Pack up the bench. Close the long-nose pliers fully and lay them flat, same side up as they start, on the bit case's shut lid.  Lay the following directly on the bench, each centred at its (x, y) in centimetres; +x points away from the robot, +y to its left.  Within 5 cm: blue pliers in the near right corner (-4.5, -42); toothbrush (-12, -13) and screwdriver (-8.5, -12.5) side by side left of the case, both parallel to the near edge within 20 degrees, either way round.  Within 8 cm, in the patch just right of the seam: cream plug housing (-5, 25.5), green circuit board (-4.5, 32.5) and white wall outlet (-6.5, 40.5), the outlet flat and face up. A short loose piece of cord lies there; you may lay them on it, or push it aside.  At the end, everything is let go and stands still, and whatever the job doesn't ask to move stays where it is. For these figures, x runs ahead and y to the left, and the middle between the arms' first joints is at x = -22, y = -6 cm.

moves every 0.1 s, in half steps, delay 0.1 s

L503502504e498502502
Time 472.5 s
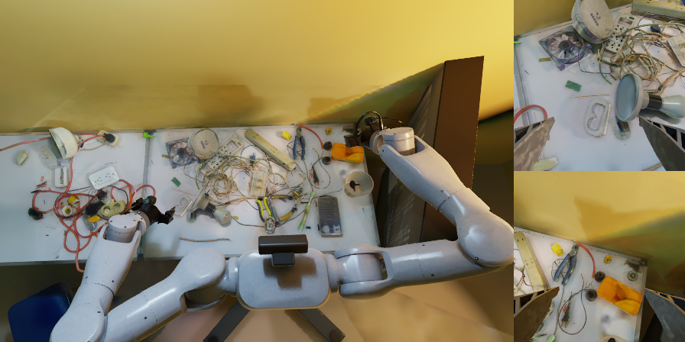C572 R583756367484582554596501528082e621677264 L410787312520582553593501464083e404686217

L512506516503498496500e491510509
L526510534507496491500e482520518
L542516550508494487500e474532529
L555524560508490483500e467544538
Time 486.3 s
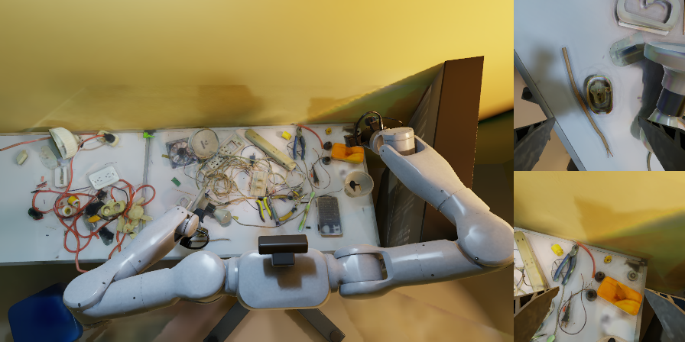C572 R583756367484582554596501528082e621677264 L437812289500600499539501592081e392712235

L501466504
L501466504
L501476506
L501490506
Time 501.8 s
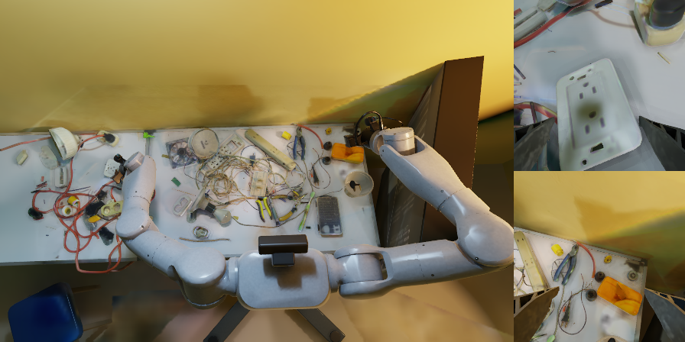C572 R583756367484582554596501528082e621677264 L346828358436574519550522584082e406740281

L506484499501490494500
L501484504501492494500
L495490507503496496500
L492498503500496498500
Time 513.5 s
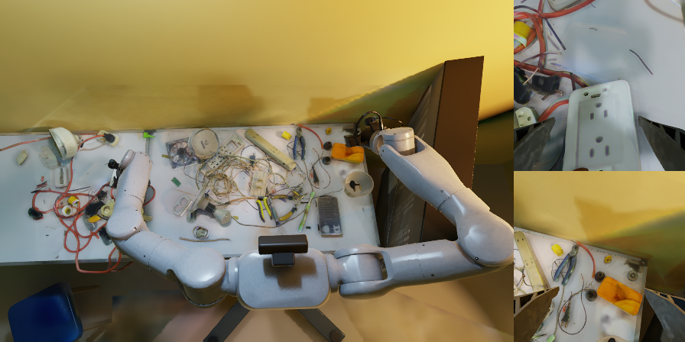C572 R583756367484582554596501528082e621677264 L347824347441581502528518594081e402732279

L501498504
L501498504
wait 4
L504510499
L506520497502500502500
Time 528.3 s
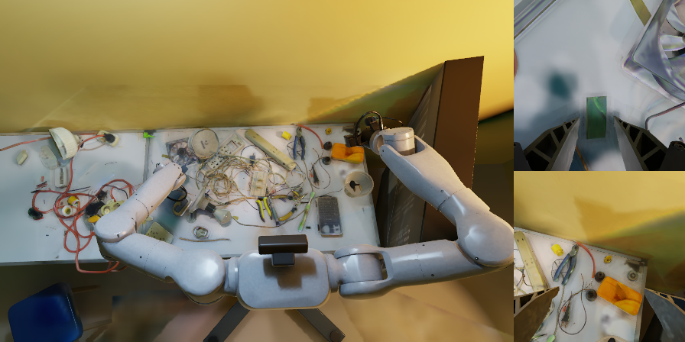C572 R583756367484582554596501528082e621677264 L406834346481597518568500573033e398723275

L498508500
L500506502
L500506502500500500467
L500502500500500500467
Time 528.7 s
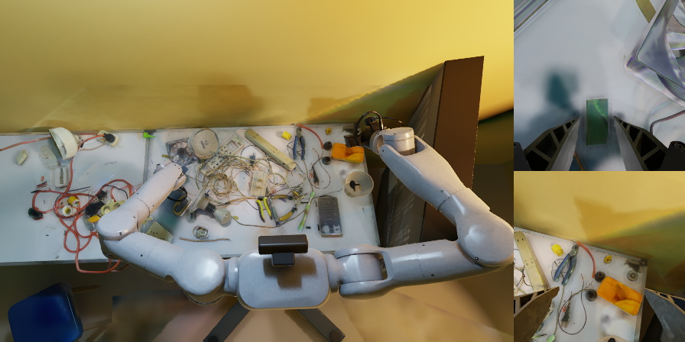C572 R583756367484582554596501528082e621677264 L405835346481597517568500574027e398723276

L502502498500500498480
L502500498500500498480
L502500498500500498480
L504490497
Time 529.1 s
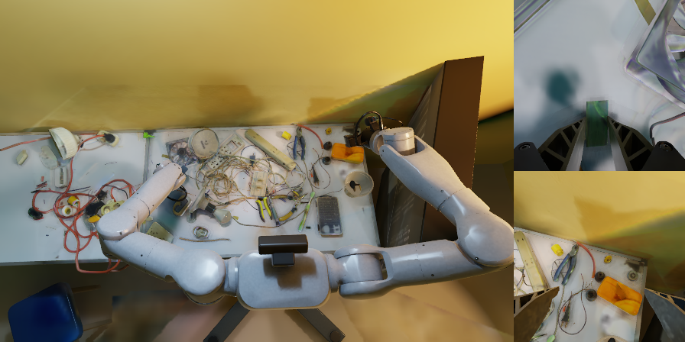C572 R583756367484582554596501528082e621677264 L405835346481597518568500574020e398723276

L505482495
L506472497
L506466499
L508466501
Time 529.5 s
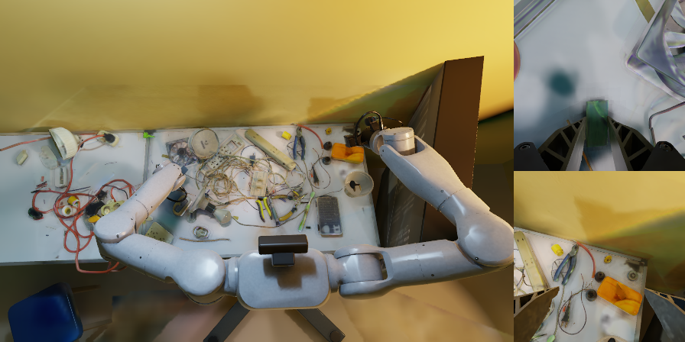C572 R583756367484582554596501528082e621677264 L406832345481597517568500574020e397722275

L506466501
L506466499
L504476501
L503488504
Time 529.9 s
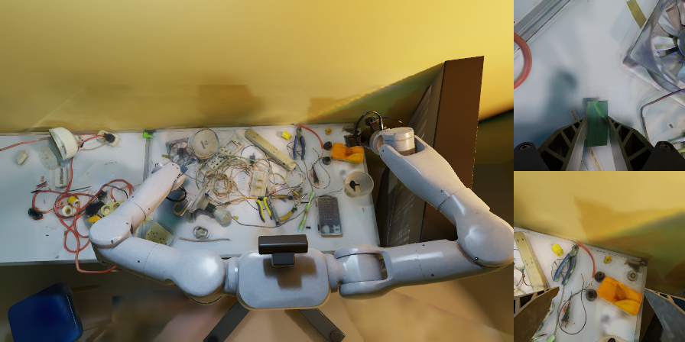C572 R583756367484582554596501528082e621677264 L407827344481597517568500574020e396720272

L501496504
L501496504
L501496504
L499496504
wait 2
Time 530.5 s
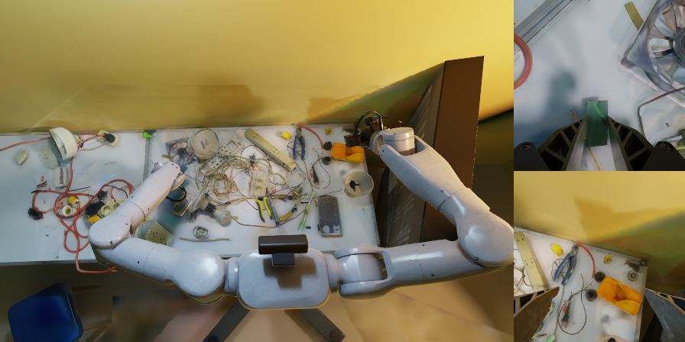C572 R583756367484582554596501528082e621677264 L407826344481597517568500574020e396719271

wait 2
L493500489500498502490e497496494
L480500455499496508490e490488472
L468502409498492512490e481480443
L471504371497488510490e477476416
L488504345495484505490e481478397
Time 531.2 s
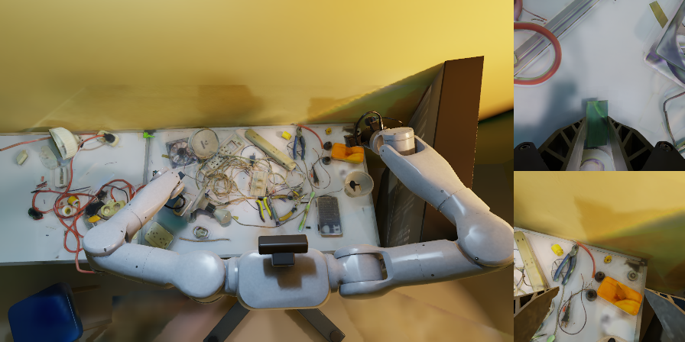C572 R583756367484582554596501528082e621677264 L403826333475595517564503576020e394717264

L519502339498480500490e489484388
L551502343499478494490e497490389
L568500364499480490490e503498398
L575494403504484486490e509508414
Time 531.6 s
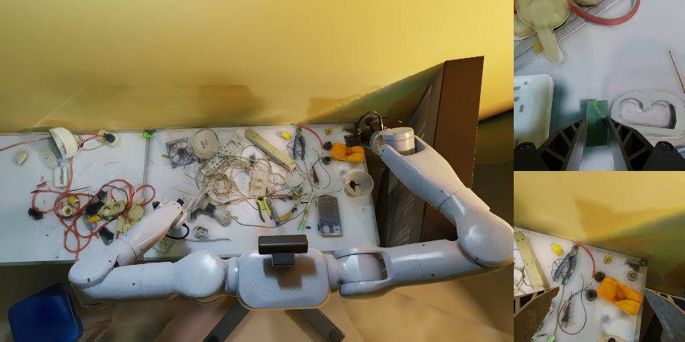C572 R583756367484582554596501528082e621677264 L407826303473595512553504584020e391714245

L559492447506488489490e507508444
L525496479503494496490e503504478
L507500495
hold
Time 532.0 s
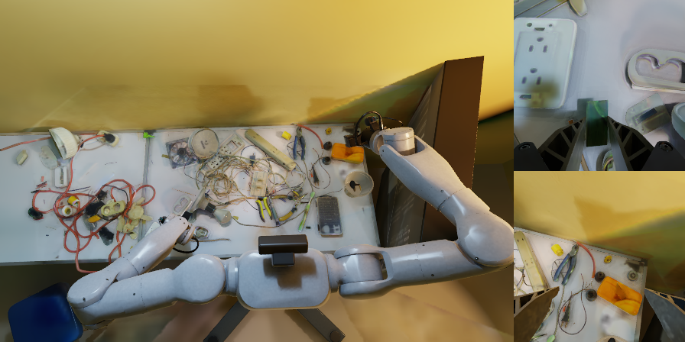C572 R583756367484582554596501528082e621677264 L416825294477596513547500588020e392715234

hold
hold
L500512500
L500524500
L498530498
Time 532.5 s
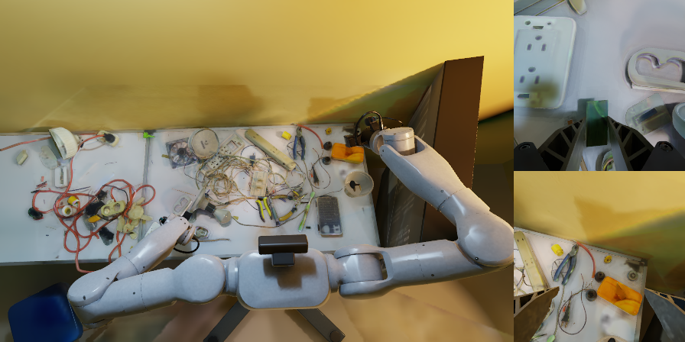C572 R583756367484582554596501528082e621677264 L416826294477596513547499588020e392715236

L498532498
L499528496
L499526494
L499524494
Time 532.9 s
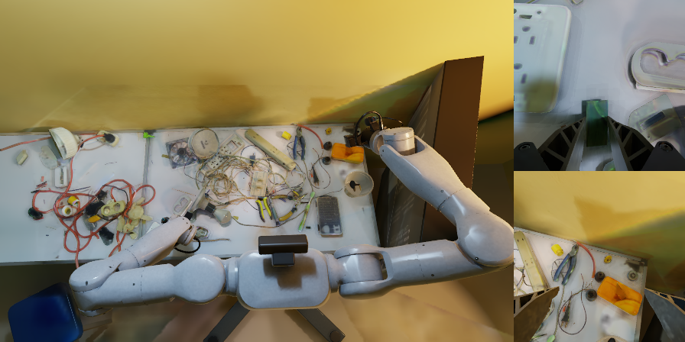C572 R583756367484582554596501528082e621677264 L416832294477596513547499588020e391715242

L499518496
L499512496
L499508496498502500517
L499506496498500500516
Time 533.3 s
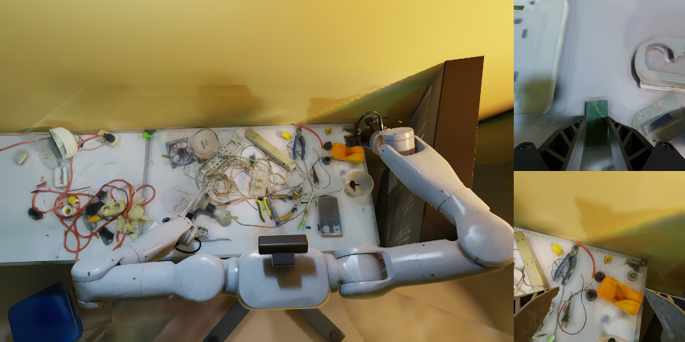C572 R583756367484582554596501528082e621677264 L416834294477596513548499588021e391715246

L499502496498500500514
hold
hold
hold
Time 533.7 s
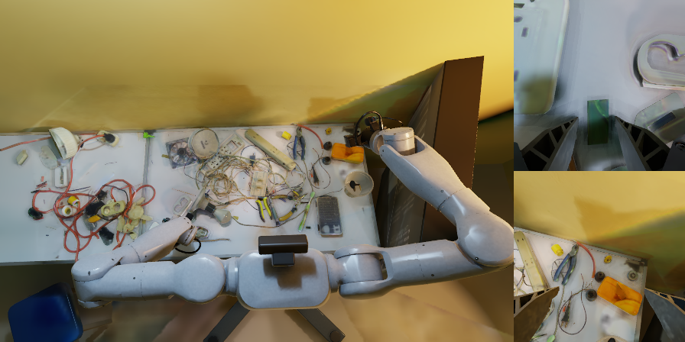C572 R583756367484582554596501528082e621677264 L416835294477597512548500588035e391715247

hold
R500500500500500500460 L502492498
R500500500500500500460 L504482497
R500500500500500500460 L508476499
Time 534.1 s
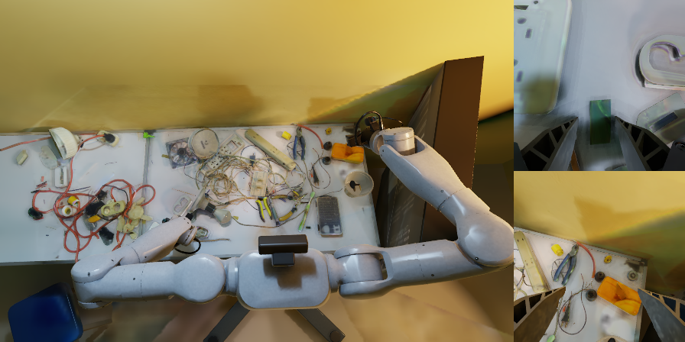C572 R583756367484582554596501528060e621677264 L416834293477597512548501588035e391715245

R500500500500500500478 L508476501
R500500500500500500490 L508478503
L508480501
L506482503
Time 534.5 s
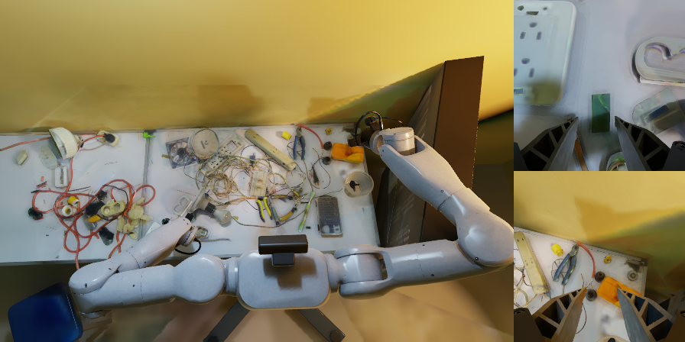C572 R583756367484582554596501528029e621677264 L417830292477597512548501588035e392715240

L506484503
L504484503
L506486501
L504486503
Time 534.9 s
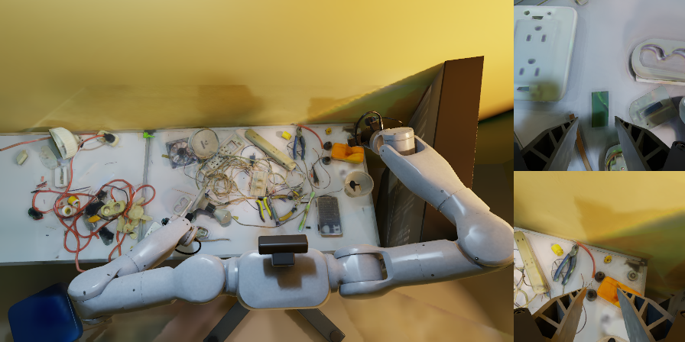C572 R583756367484582554596501528029e621677264 L418827292477597512548501588035e392715237

L504488503
L504490503
L504490503
L504490503
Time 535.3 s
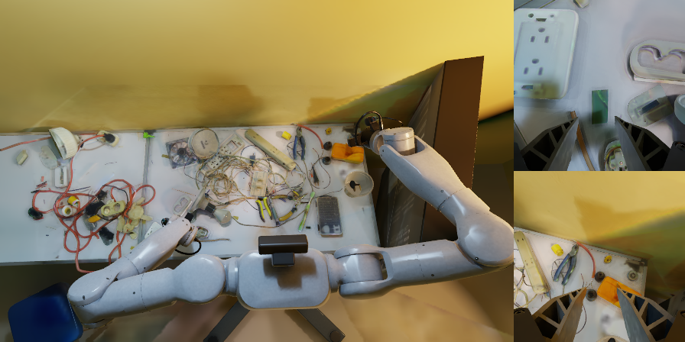C572 R583756367484582554596501528029e621677264 L418825292477597512548501588035e392715235

L504492503
L504492503
L504492503
L504492503
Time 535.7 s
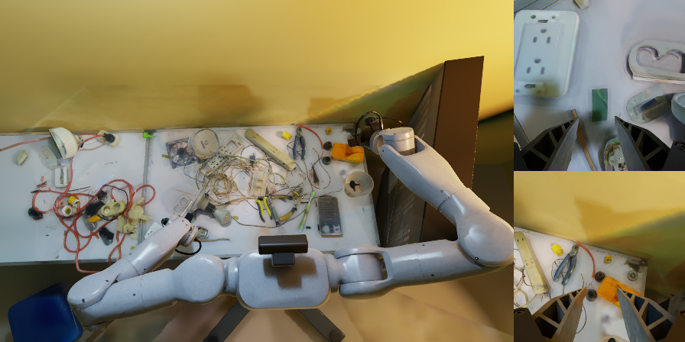C572 R583756367484582554596501528029e621677264 L418824291477597512548501588035e393715234

L504492503
L502492502
L502492502
L502492502
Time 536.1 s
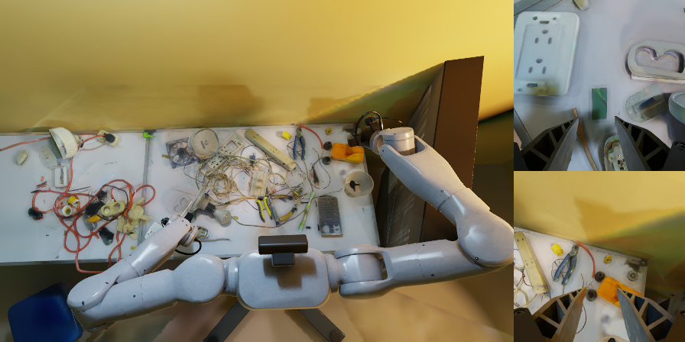C572 R583756367484582554596501528029e621677264 L419823291477597512548501588035e393715232

L504492503
L504492503
L504494503
L502498502
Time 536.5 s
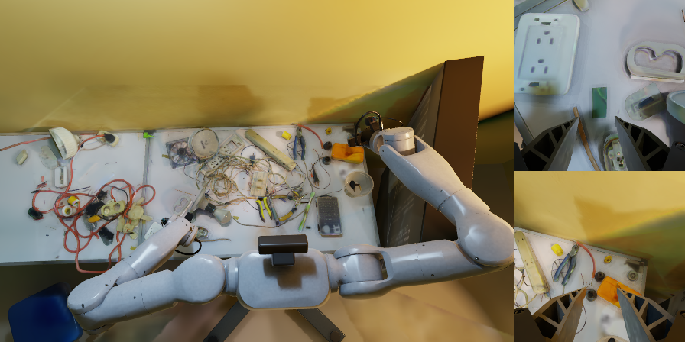C572 R583756367484582554596501528029e621677264 L419821291477597512548501588035e393715231

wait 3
R504504503e497496504
R513512508496506497500e490488515
R528526514491512493500e478478531
R537536523489514491500e465468550
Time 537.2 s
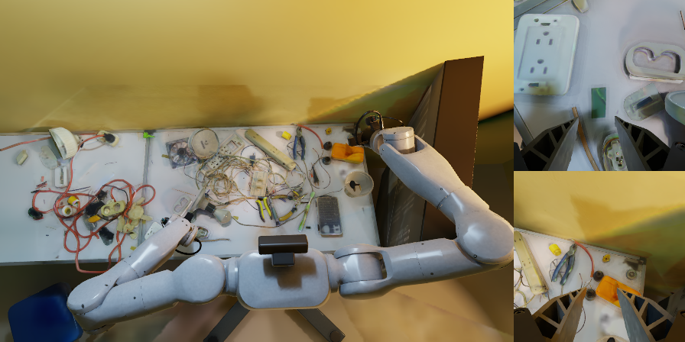C572 R585758368486583553597501525029e620675266 L419821292477597512548500588035e393715231

R540548532488516486500e450466570
R533560539486518484500e438470589
R520570547486516482500e424482605
R501584553486512482500e412498618
